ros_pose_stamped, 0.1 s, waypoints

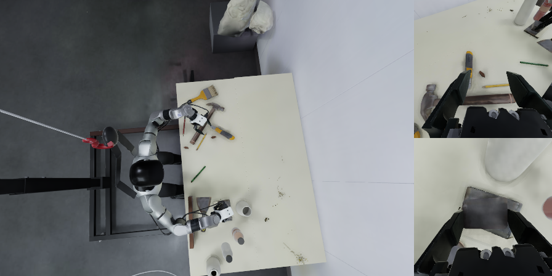R 377 -239 35, 48 17 -86, 32 -95 -1, 66. L 322 229 149, 60 -56 -58, -67 -74 1, 63. Camera 283 -45 1360, 3 18 -98, 99 -11 1
right_pose: {position: {x: 0.3767, y: -0.2388, z: 0.0354}, orientation: {x: -0.952, y: -0.153, z: -0.259, w: 0.049}}
right_gripper: {position: 0.0658}
left_pose: {position: {x: 0.3223, y: 0.2295, z: 0.1494}, orientation: {x: 0.829, y: -0.317, z: 0.428, w: 0.172}}
left_gripper: {position: 0.0631}

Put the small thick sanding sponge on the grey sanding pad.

right_pose: {position: {x: 0.3736, y: -0.2425, z: 0.0297}, orientation: {x: -0.955, y: -0.150, z: -0.253, w: 0.041}}
right_gripper: {position: 0.0816}
left_pose: {position: {x: 0.3223, y: 0.2289, z: 0.1492}, orientation: {x: 0.829, y: -0.319, z: 0.426, w: 0.174}}
left_gripper: {position: 0.0651}
